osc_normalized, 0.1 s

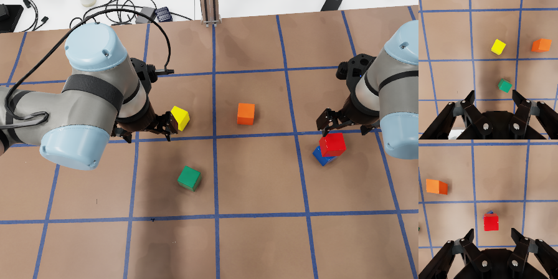R 484 -321 149, 0 0 -100, 0 -100 0, 88. L 469 144 193, -1 0 -100, 0 -100 0, 88. Camera 189 -30 811, 40 5 -91, -2 -100 -6

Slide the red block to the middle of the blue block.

[0.001, 0.000, 0.009, 0.000, 0.000, 0.000, -1.00, 0.000, 0.000, 0.000, 0.000, 0.000, 0.000, -1.00]
